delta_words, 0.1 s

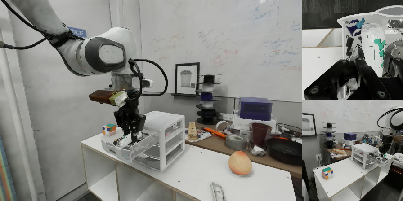R -81 223 478, 1 100 -1, -76 1 65, 34. Camera 381, -1 19 98, 100 5 0

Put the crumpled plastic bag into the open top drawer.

R down 12 away 4 tipleft 1 close 34
